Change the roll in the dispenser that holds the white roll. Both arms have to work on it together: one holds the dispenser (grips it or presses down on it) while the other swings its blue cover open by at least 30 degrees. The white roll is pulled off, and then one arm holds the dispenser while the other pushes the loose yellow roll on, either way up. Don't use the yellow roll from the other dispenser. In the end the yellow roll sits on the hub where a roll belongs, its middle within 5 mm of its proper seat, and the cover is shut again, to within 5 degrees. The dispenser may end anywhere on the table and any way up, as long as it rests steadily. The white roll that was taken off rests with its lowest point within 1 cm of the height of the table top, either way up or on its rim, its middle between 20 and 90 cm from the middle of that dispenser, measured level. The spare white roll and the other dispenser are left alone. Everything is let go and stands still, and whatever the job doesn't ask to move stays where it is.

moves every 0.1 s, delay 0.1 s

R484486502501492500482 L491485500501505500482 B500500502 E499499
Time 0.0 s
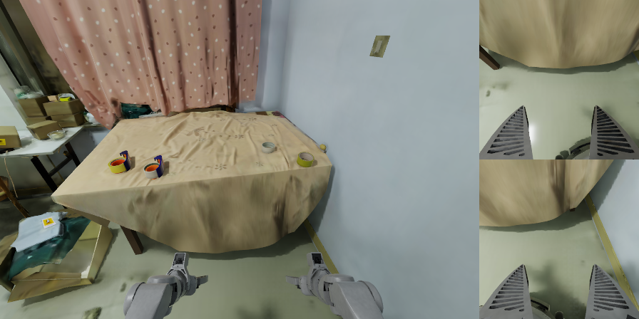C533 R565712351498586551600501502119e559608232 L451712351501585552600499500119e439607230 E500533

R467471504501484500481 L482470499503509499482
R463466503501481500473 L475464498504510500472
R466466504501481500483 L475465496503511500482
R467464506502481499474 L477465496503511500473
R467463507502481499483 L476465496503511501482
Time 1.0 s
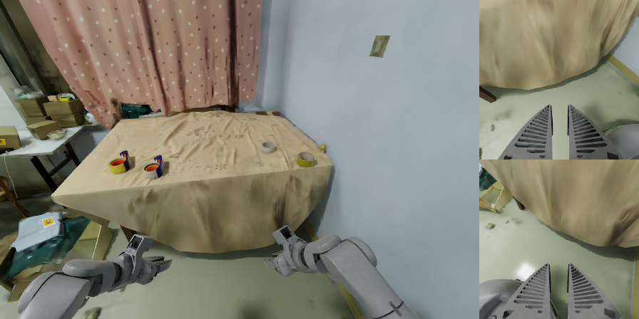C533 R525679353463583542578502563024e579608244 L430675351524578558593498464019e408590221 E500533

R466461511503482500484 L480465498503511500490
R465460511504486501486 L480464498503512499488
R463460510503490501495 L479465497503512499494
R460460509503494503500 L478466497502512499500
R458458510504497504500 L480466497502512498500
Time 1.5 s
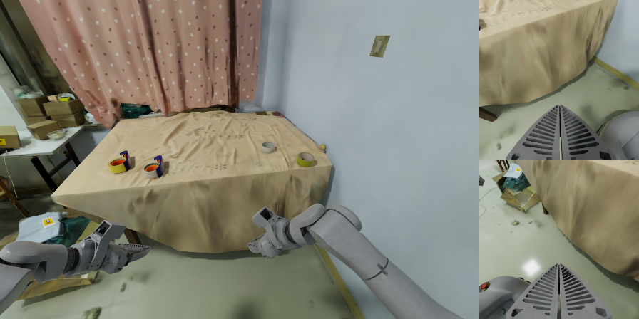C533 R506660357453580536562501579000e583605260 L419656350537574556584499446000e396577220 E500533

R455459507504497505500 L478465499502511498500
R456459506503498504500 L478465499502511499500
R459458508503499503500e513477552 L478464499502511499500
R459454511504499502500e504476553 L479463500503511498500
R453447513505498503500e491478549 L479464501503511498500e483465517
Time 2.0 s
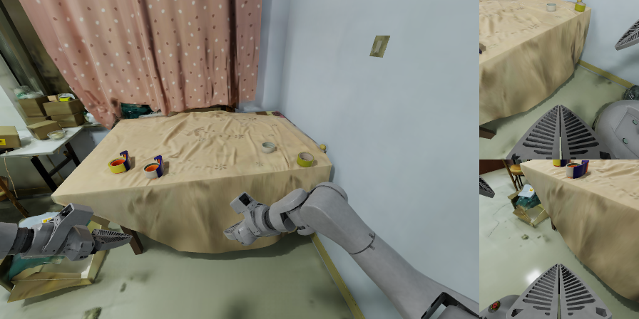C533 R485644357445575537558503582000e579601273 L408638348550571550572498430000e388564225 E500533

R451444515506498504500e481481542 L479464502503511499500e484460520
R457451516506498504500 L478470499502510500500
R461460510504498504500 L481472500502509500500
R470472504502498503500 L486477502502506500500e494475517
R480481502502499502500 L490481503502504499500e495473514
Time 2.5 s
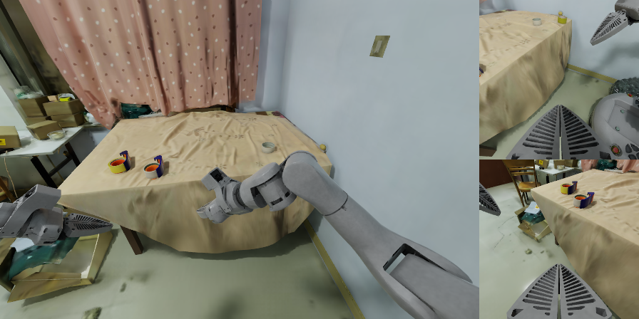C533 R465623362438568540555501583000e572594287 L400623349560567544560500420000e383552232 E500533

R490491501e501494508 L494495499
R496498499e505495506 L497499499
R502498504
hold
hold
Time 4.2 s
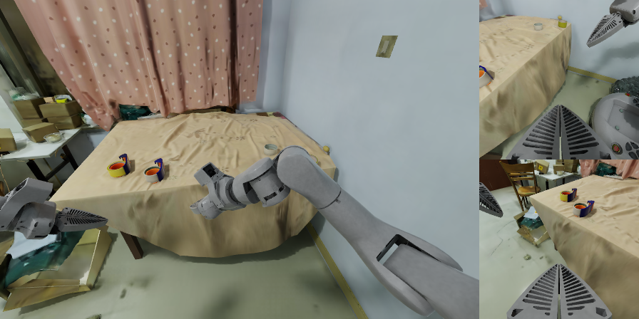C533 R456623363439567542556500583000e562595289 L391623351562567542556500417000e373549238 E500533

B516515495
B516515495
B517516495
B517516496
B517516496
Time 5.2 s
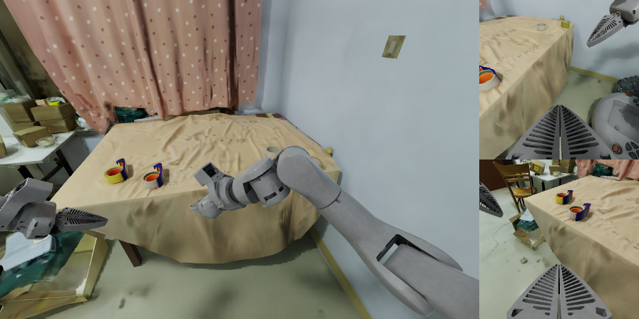C533 R460622363439567542557500582000e567593288 L395622351562567542556500417000e377547238 E500533

B516515495
B517515495
B517515495
B517516495
B517516495
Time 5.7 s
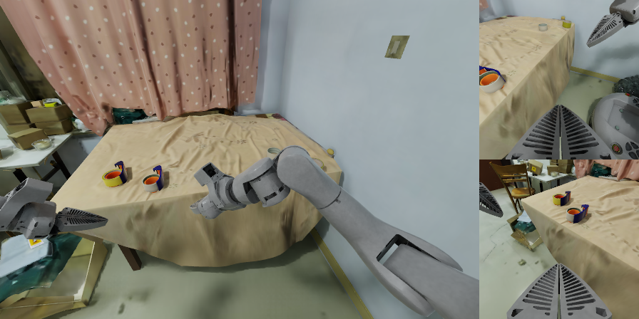C533 R460622363438567541556500583000e568593289 L395622350561567542557500418000e378547237 E500533

B516516495
B516515496
B516515496
B516515495
B517515495
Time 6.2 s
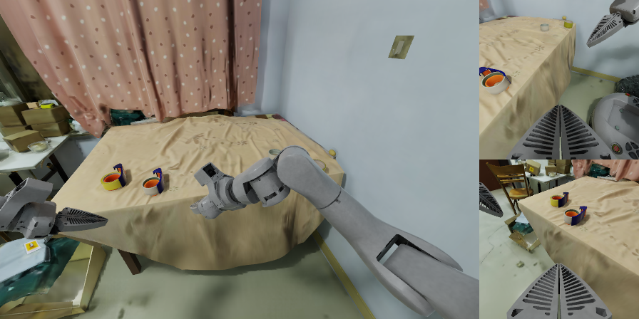C533 R456621361438567540554500584000e565592290 L391621347560567543559500419000e376547234 E500533

B517515495
B517515495
B517516495
B516516495
B516516495
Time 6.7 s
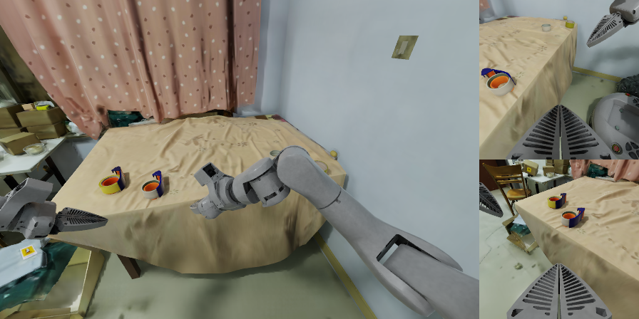C532 R464618366439567542557500582000e571590291 L399618354562567542556500417000e381544241 E500533

B516515495
B516515495
B516515495
B517515495
B517515496
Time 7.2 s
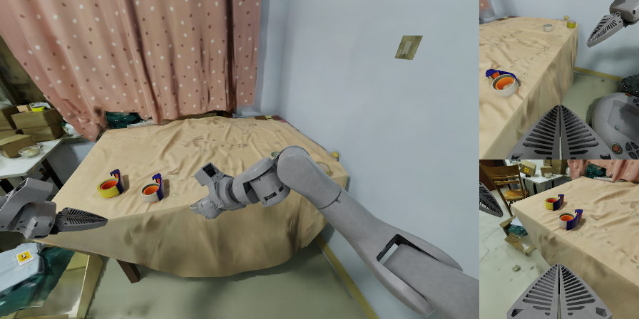C533 R462625363438567541556500583000e569597289 L397625350561567542557500418000e380551237 E500533

B517515495
B517516495
B516516495
B516516495
B516515496
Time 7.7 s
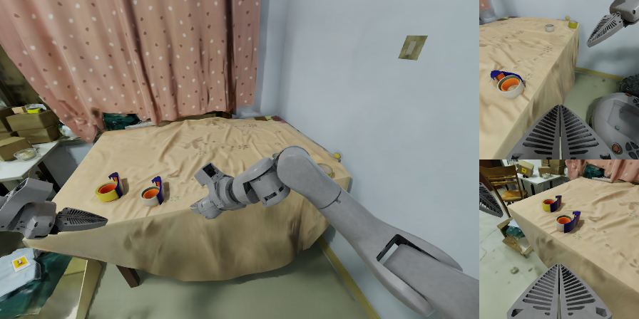C533 R460620361439567542556500583000e567592288 L396621349561567542557500418000e378546236 E500533

B516515495
B516515495
B516515495
B517515495
B517515495
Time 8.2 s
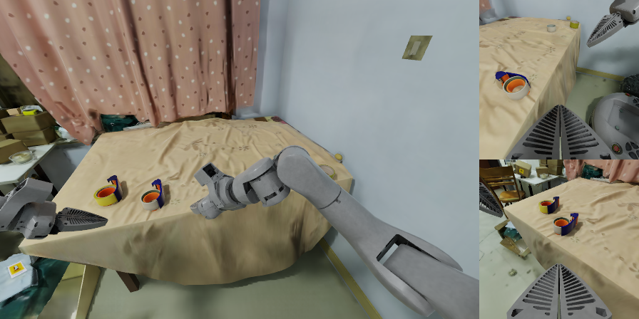C534 R461623362438567541556500583000e569595289 L397624350561567542557500418000e379549237 E500533

B517515495
B516516496
B516516495
B516516495
B516516495
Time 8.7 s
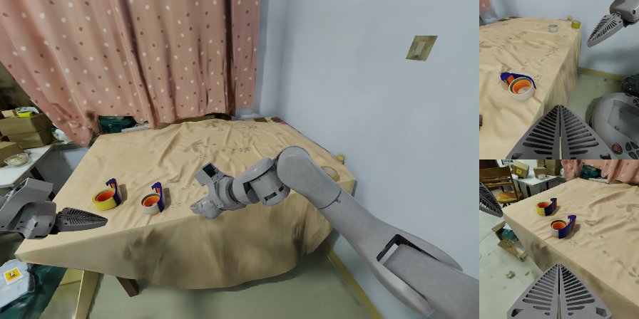C533 R460622362439567542557500582000e566593288 L395622350562567542556500417000e377548237 E500533

B517515495
B517515495
B517515495
B516515495
B516515496
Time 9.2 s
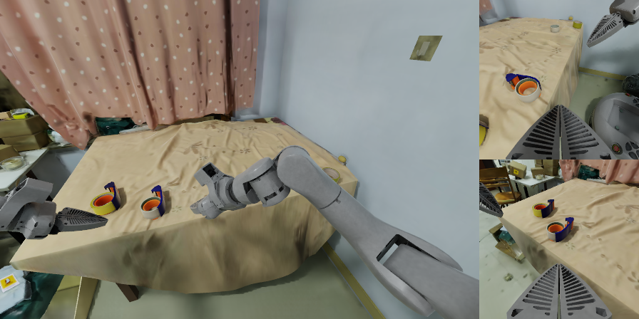C534 R460623361439567541556500583000e567595287 L396624349561567542557500418000e378549236 E500533

B516515496
B516516495
B516516495
B516516495
B516516495
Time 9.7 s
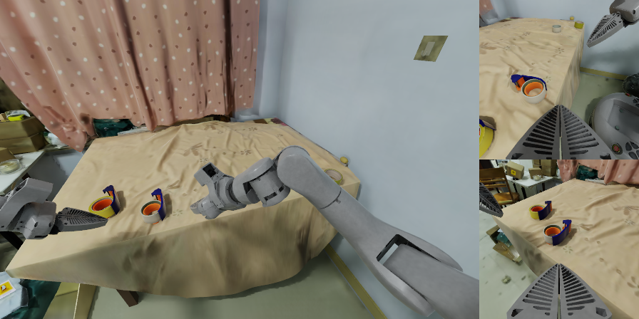C533 R460621362438567541555500583000e568592290 L395621349561567543558500418000e379546236 E500533

B517515495
B517515495
B517515495
B516515495
B516515495
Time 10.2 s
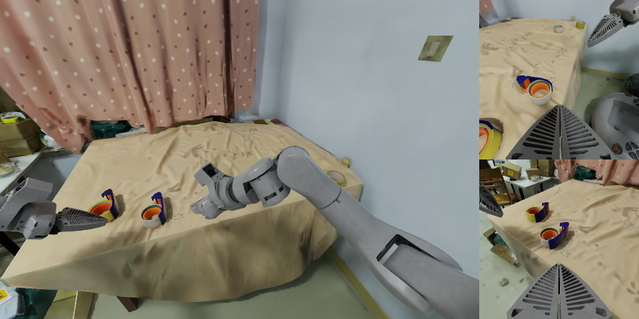C533 R460620362438567541556500583000e567592289 L396620350561567542557500418000e378546237 E500533

B516515495
B516516495
B516516496
B516516496
B516516495
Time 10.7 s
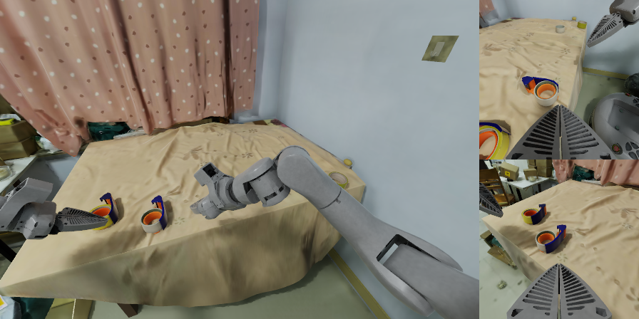C533 R458622362438567541556500583000e566594289 L394623350561567542557500418000e377548237 E500533

B516515495
B516515495
B517515495
B517515495
B517515495
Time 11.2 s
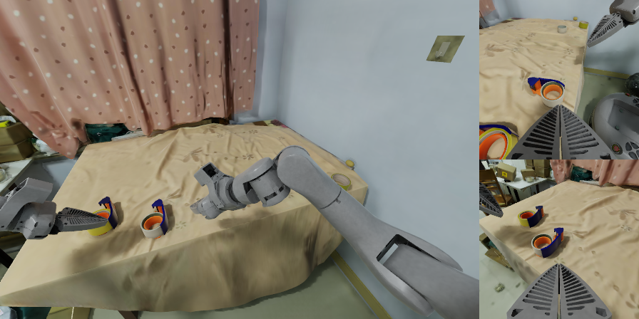C533 R458624361438567541555500584000e566596288 L393625347561567543558500419000e377550234 E500533

B516516495
B516516495
B516516495
B516516496
B516515496
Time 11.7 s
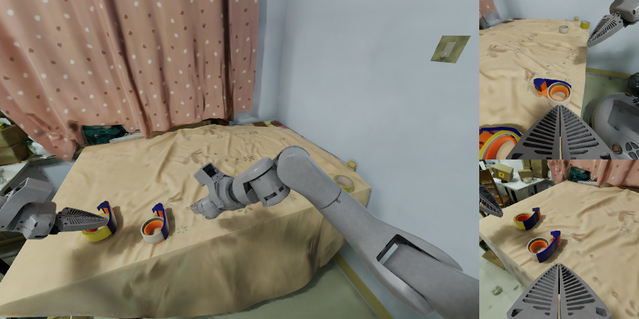C533 R461624367438567541556500583000e569596293 L397625354561567542557500418000e379550241 E500533

B516515495
B516515495
B516515495
B516515495
B516516495
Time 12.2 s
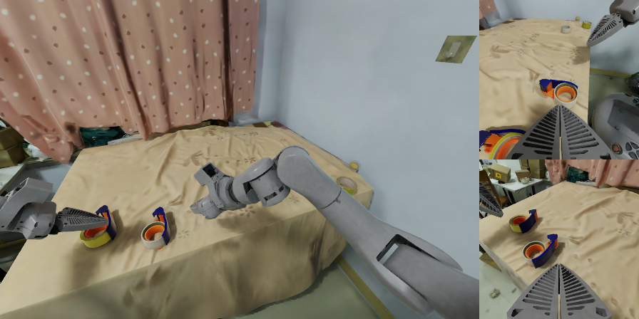C533 R459621362438567541556500583000e566593289 L394622350561567542557500418000e377547237 E500533

B516516495
B516516495
B517515495
B517515495
B517515495
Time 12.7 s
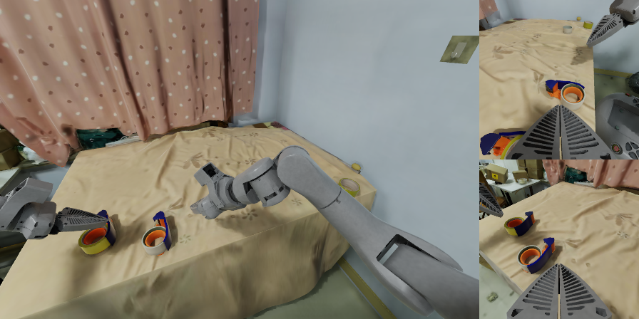C534 R462627365439567542556500583000e568599291 L397627353562567542556500417000e379553240 E500533

B516515496
B516516496
B516516495
B516516495
B516516495
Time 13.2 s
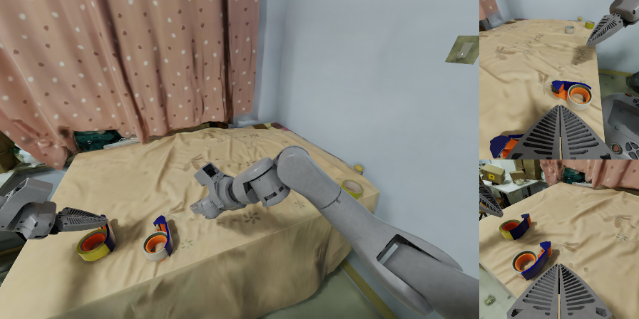C533 R460620369438567541555500583000e568591296 L396620356561567543557500418000e379545243 E500533

B516515495
B512512497
B509509498
B505506499
hold
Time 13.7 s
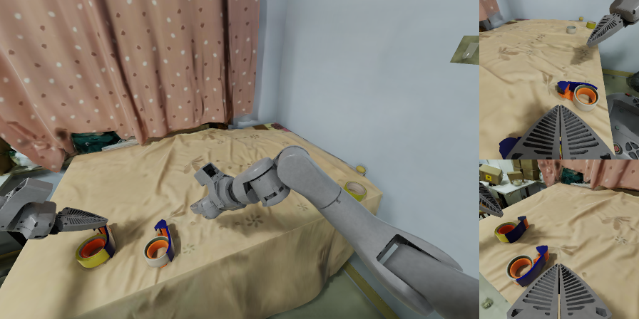C533 R463622364438567541556500583000e570594290 L398622352561567542557500418000e381548238 E500533

hold
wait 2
L502502501e500500502
L508505504500501500500e500502505
L516509509500503499500e501504511
L523510515501504499500e501506517
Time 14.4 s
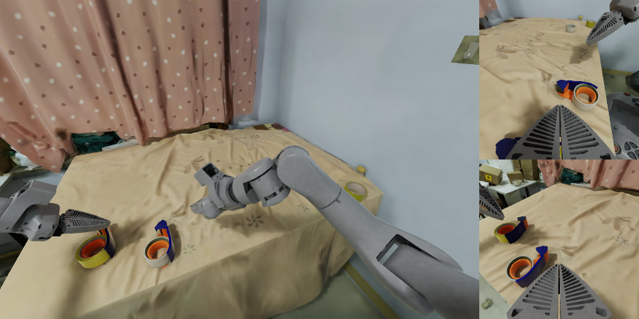C533 R463622364438567541556500583000e570594290 L402627351563567539555497416000e381549241 E500533

L526509521502504499500e502507520
L531510523502505499500e502507523
L533509525503505499500e503506525
L532507526503505500500e503504526
L531507524503506500500e504502527
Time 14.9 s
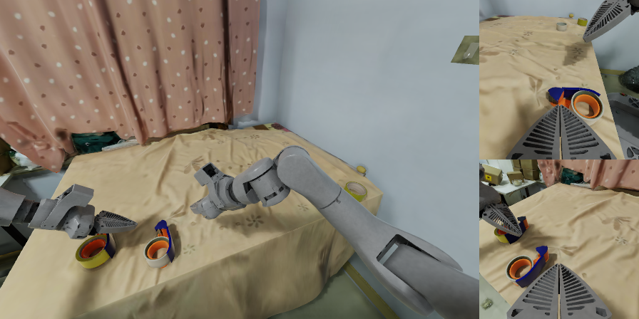C533 R463622364438567541556500583000e570594290 L418637359567566533547496412000e382552251 E500533

L528504524503506501500e504500526
L523501523503504501500e503499523
L520500520503504501500e503497520
L516500516502503501500e503497517
L510497515503502501500e502497512
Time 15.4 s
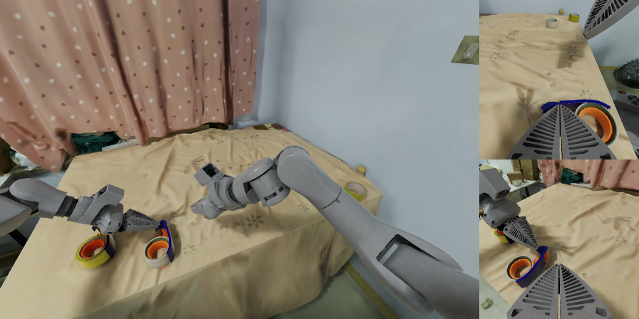C533 R463622364438567541556500583000e570594290 L431643365569567528539498408000e384553262 E500533

L506496510e501498507
L502496506e500499503
L501497503
L501498502
L501498502
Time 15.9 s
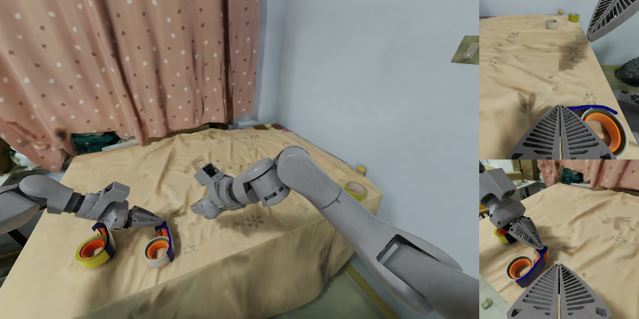C533 R463622364438567541556500583000e570594290 L432642367569567528538500408000e384552264 E500533

L501498502
L501498501
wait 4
L500501501
L499502501
L499503501
L499504500
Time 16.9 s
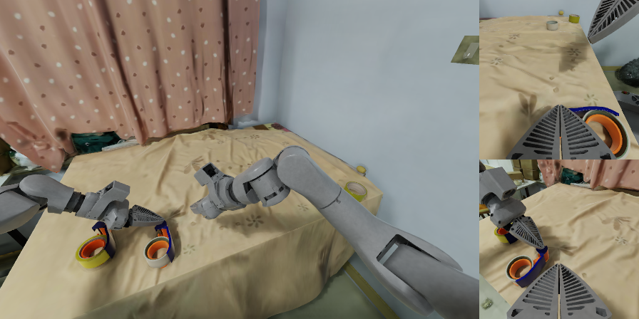C533 R463622364438567541556500583000e570594290 L433642368569566529539500408000e385552265 E500533

L499504500499500501500
L499504500
L498504500
L498505499
L498504499
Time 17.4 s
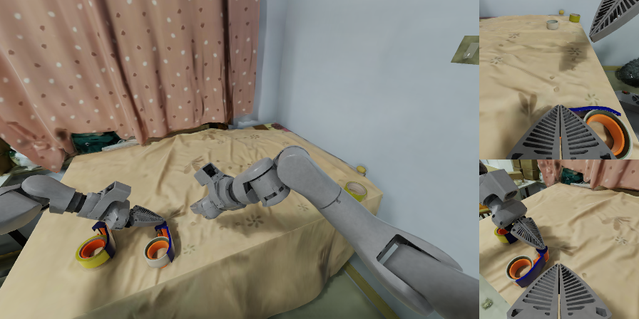C533 R463622364438567541556500583000e570594290 L433643368569567529539499408000e385553265 E500533

L499504499
L499504499
L499504499
L499504500
L499504500
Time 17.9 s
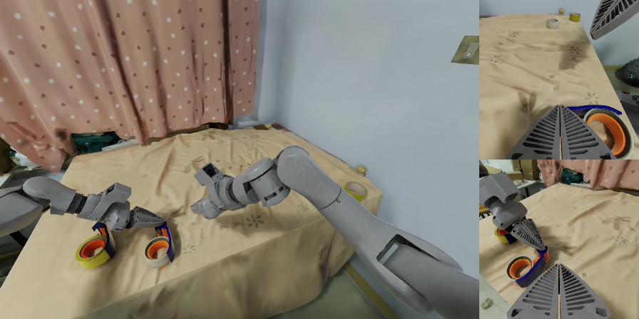C533 R463622364438567541556500583000e570594290 L433645368569567528539499408000e385554266 E500533

L499504499
L499504499e499496501
L498504499e499496501
L500500500500500500500
L500500500
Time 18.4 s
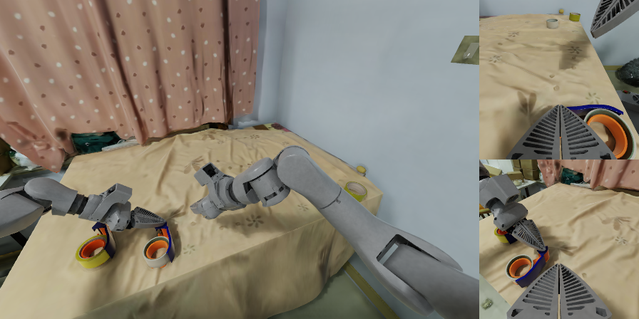C533 R463622364438567541556500583000e570594290 L433645369569567529539500408000e385553266 E500533

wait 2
L499502499
L500503499
L500504500
L500504499
L499503499
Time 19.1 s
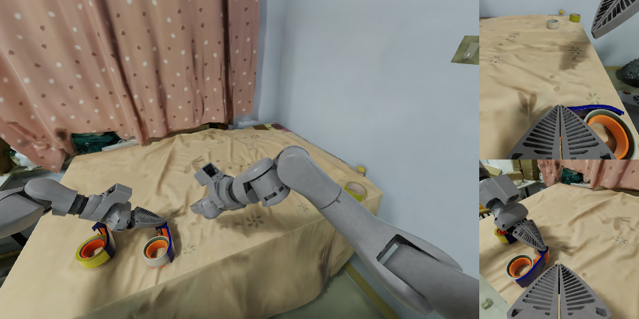C533 R463622364438567541556500583000e570594290 L433645369569566529539500408000e385554266 E500533

L499503498
L499503498
L499503498
L499503498
L499503498
L499503498
L499503498
L499504498
L499505498
L499505498
L499505498
L499504498
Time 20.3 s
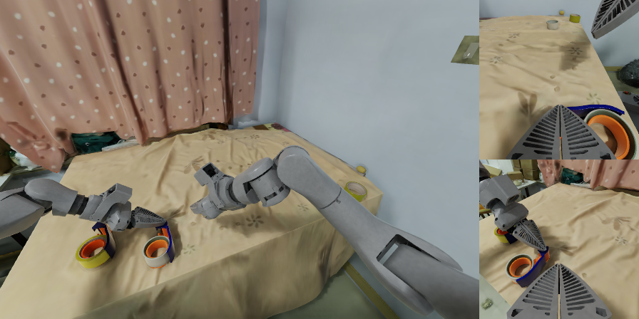C533 R463622364438567541556500583000e570594290 L433645369569566529539500408000e385554267 E500533

L499504498
L498505498
L498505498
L498504498
L499504498
R493505501500501500500e494502497 L499505498
R477519502499506501500e475509488 L498505498
R457535497497512501500e453515474 L498505498
R444543484496514500500e438515463 L498504498
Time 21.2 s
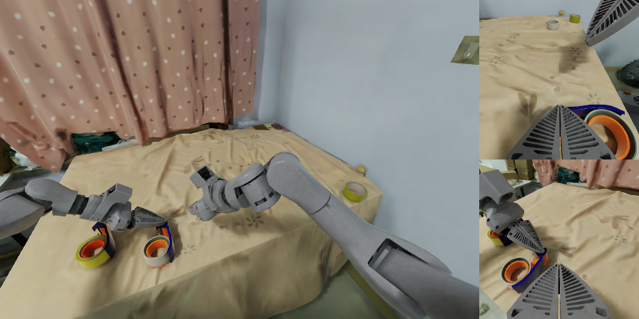C533 R454630363443568547563500577000e560596282 L431646366569566529539500408000e384554264 E500533

R442538474496514499500e435509458 L498504497
R450526470497511498500e443502461 L498505498
R466514476498507499500e463499473 L499505498
R483504486499503500500e484499487 L498504498
R496501496 L498504497
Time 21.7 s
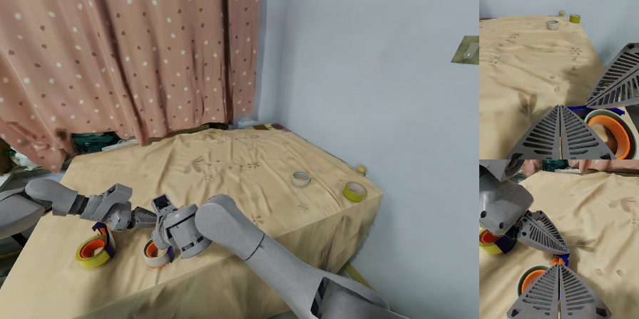C533 R435642353454571553575500566000e538599269 L431646366569566529539500408000e384554264 E500533

R499501498 L498505497
R499502498 L498505498
R499501499 L499505498
L498504498
L498504498
L498505498
L498505498
R498504502 L498504498
R495508505 L498504497
R495508508 L498505497
